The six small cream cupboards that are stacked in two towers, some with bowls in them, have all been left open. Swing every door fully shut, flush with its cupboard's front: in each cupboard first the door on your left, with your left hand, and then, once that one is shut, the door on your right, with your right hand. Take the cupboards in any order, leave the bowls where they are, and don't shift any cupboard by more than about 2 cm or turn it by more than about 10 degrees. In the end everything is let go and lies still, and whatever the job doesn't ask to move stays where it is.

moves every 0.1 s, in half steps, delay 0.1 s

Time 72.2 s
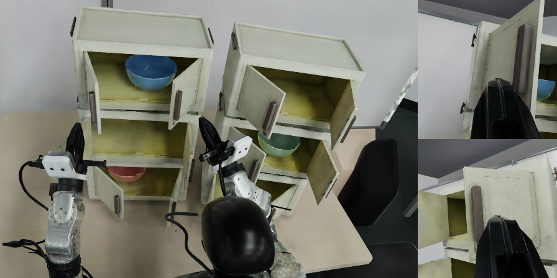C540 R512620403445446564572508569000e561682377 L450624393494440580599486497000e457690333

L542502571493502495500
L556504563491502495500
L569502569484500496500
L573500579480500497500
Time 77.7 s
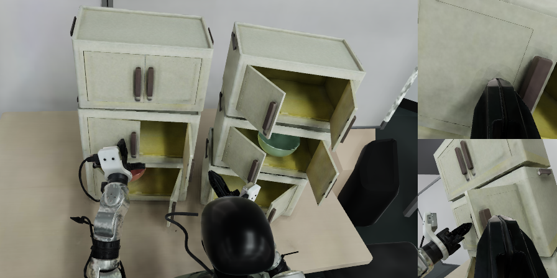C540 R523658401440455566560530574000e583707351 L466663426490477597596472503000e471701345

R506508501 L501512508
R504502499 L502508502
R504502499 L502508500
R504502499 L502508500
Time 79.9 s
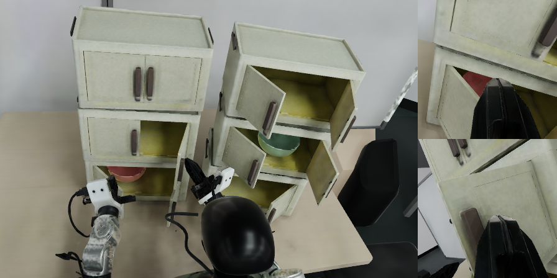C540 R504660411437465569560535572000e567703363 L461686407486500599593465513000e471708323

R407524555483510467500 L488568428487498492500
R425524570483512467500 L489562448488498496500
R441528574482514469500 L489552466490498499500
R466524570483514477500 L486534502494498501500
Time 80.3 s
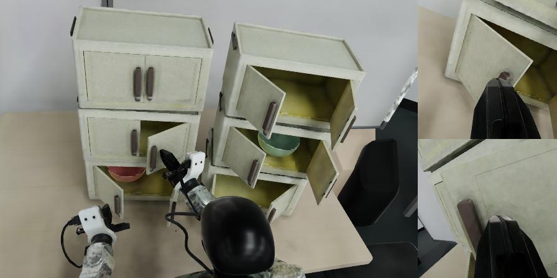C540 R491662419436480574568529567000e557695369 L461698398487510599591462516000e474710312

R481522564485512482500 L486526526496498501500
R490512543490508488500 L495514550
R492506527493504493500 L498508558497500504500
R502508498492502497500 L503506561495500505500
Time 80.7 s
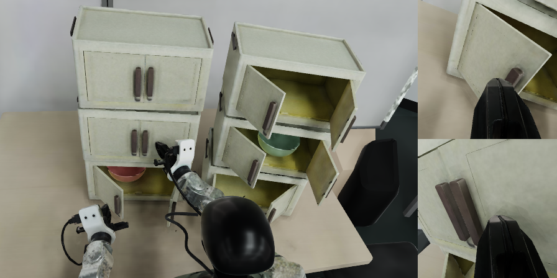C540 R487666430440494580576527559000e552690372 L460702405487511599591462516000e474710317

R513512482493504495500 L506506557493498507500
R540528449491506493500 L516508555493498507500
R557540426490506488500 L520506554493498507500
R569548403488502484500 L524506556493498507500
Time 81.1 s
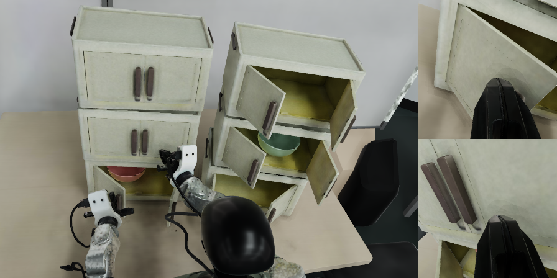C540 R495674424445504583581527552000e556695369 L462702415487514598593466517000e474710328

R573554400487502480500 L524504560493498507500
R571562399485502480500e532558444 L518506557491498507500
R570572407485506480500e530556434 L510502554493498505500
R556570423486508482500 L506504543493498503500
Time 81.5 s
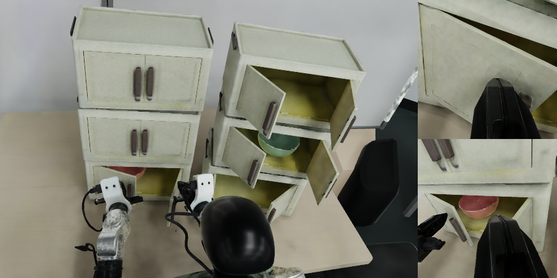C540 R510688408450521584586522545000e564705360 L466702425486518597594470519000e475708337

R536568433490506484500 L503500537495498503500
R513552451494502489500 L500498524
R505534468497502492500 L499496518
R500512486 L501494510
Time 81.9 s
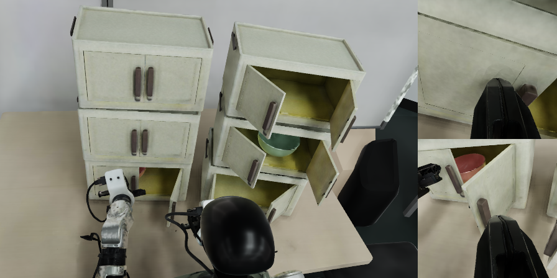C540 R515699399455530584589518541000e568711351 L466704430485521597594472521000e475706342

R497504492 L501490506
R496498497 L503488505
R496498497 L504486503
R496498497 L502486502
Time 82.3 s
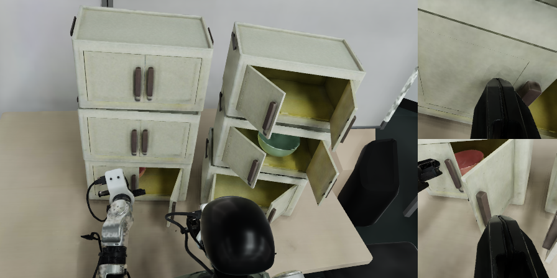C540 R515699398456530584590516541000e568711350 L466704430485522596594472521000e475706342

R496498497 L502486502
R496498499 L502488502
L502490502
L502492502
L502492502
L502492502
L502492502
R490500513498500502500 L498488498502504498500
R482498528 L493484493502508498500
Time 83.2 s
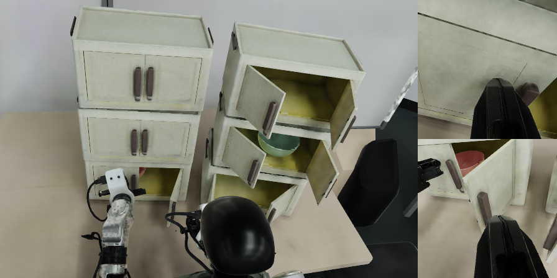C540 R514699398456530584590517541000e567711351 L466703430485521597594473520000e474705342

R467498546495502503500 L485472478503520494500
R459500557493502505500 L477472462499528492500
R451504558491502505500 L487464437499538490500
R450506553491500505500 L497454423501544490500
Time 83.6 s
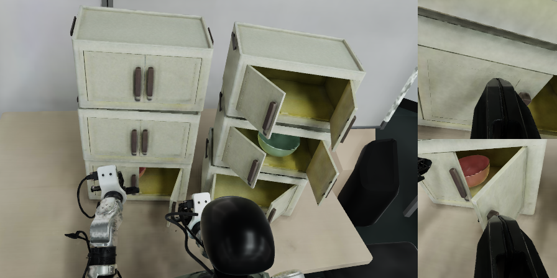C540 R508698405455531584589520541000e562708355 L463696427497517599596472508000e470703340

R442506548493498505500 L516430421507542491500
R440506548495496505500 L532420430511538492500
R440512562502494502500 L547414440515532492500
R444520577508490501500 L550416449515528494500
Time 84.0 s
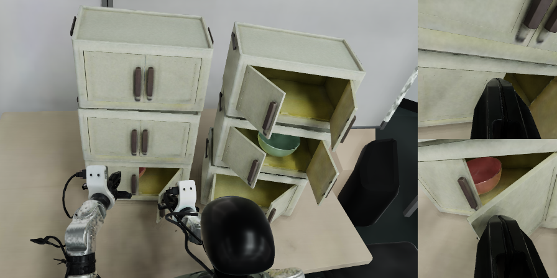C540 R497699414451532581587524543000e556704360 L467682415521509597593469482000e462699334

R456524582512490500500 L557416456519524497500
R461522575514490500500 L560414462520520499500
R477516563514492498500 L565418469522516499500
R484508554514494498500 L571424474520516499500
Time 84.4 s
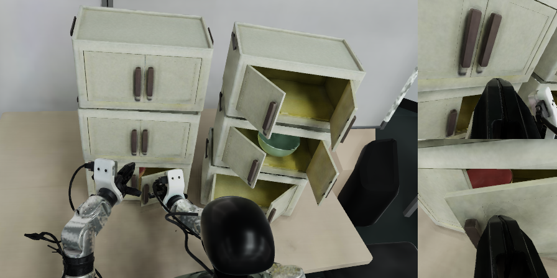C540 R488703428446527580584520550000e551697366 L480662408537492593589474463000e462696337

R491500537510494497500 L576432479521514497500
R494498527504494499500 L582438482521514497500
R504490503496498501500 L587442486519514497500
R512482486491502505500 L586442490517514496500
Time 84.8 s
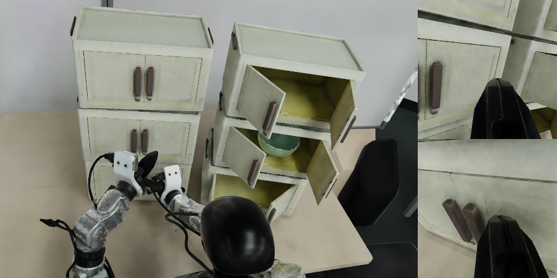C540 R487705432444526579583517553000e550694367 L493648404544477587586481452000e464694344

R528456449488510512500 L588444495513512494500
R543440425488518516500 L587448499509510493500
R558420405491516521500 L589450499507508493500
R571414403493512521500 L589454501507504493500
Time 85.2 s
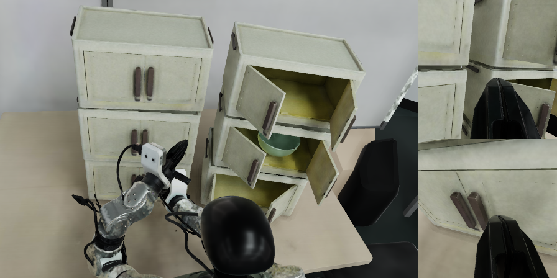C540 R494699421451529582587526543000e554701363 L512632400550462578580486442000e472688357

R586418407498498526500e529542456 L591456501505496493500
R603426416504486529500e547540458 L589458501505488491500
R618436436511470532500 L591462503505480493500
R626442454520460531500 L590466507505472493500
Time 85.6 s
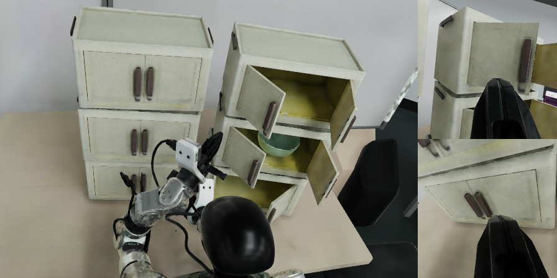C540 R508689409445523580581539544000e561707355 L528623397548453574579487440000e483681365

R625434462526456530500 L573476527501472496500
R628420466530458531500 L560490547496474497500
R631404464537470526500 L538506572490480501500
R636400465542484520500 L531512581486488502500
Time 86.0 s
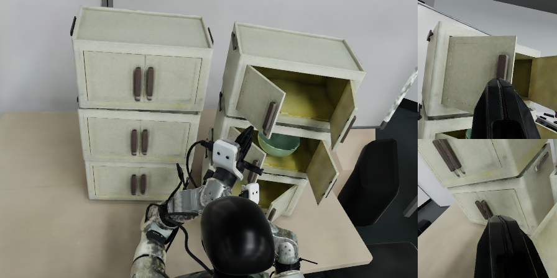C540 R532680403426503568562543565000e583708349 L542616398539448576584487448000e497675370

R635394463546500515500 L522516584483492504500
R635392463547512511500 L525518578484494502500
R631396459547524507500 L528520571483494504500
R630396456548530505500 L531520567483494504500
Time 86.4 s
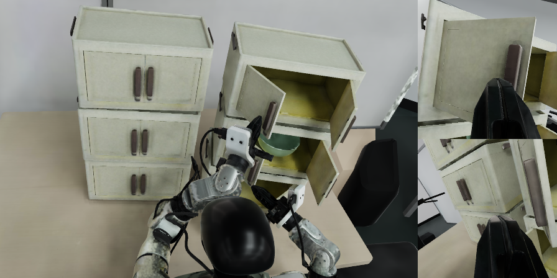C540 R557661397429478567561527574000e596703340 L549617410537454581586484451000e502672370

R627402458544538504500 L533522567483496506500
R625408462540540504500e530476464 L537526566481498505500
R621414475534542505500e528474474 L532528571479500507500
R619416487530544504500 L528530573478504509500
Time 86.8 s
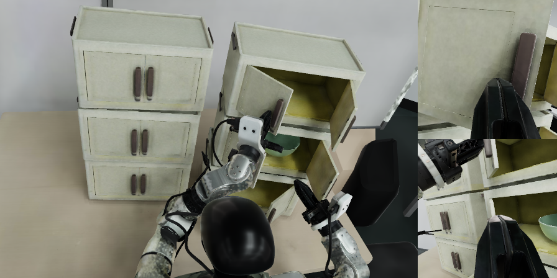C540 R579646391446460574577513563000e601700335 L556619419540462583586483451000e506668369

R618418505525546506500 L514530573481502507500
R619422515521548507500 L506530568483502506500
R603430527517542509500 L502526557487500504500
R590440533513536508500 L499522548490500503500
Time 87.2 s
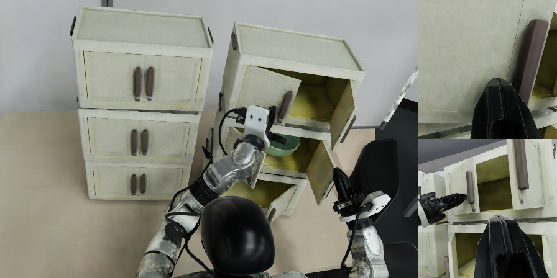C540 R598632393468446578590509542000e604695337 L560622428544469585585482450000e509664369

R560458531507522509500 L497518536492498501500
R541470526503512508500 L496516528494498501500
R518484515501504504500 L495512520
R507492507 L494510513
